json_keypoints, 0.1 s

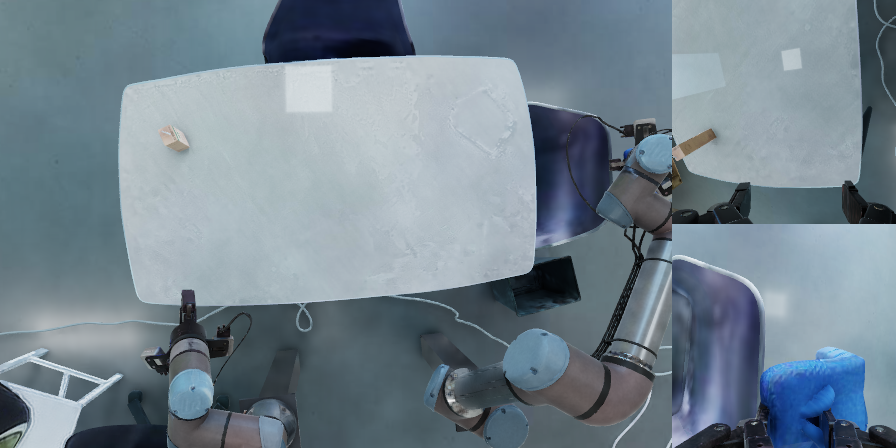R 617 -694 975, -1 -40 -92, -3 -92 40, 40. L 396 424 1052, 43 22 -88, -90 23 -38, 75. Camera 546 82 2284, 0 -2 -100, -10 -99 2
{"right": {"points": [618.5, -646.7, 1085.1, 618.1, -666.4, 962.9, 616.3, -721.9, 986.9]}, "left": {"points": [344.6, 396.8, 1156.9, 353.2, 434.7, 1033.8, 438.4, 412.9, 1069.7]}}

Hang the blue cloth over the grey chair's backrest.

{"right": {"points": [627.4, -633.5, 1024.4, 625.4, -678.4, 912.6, 624.7, -697.4, 922.3]}, "left": {"points": [344.6, 397.0, 1157.0, 353.1, 434.8, 1033.9, 438.6, 412.9, 1070.0]}}
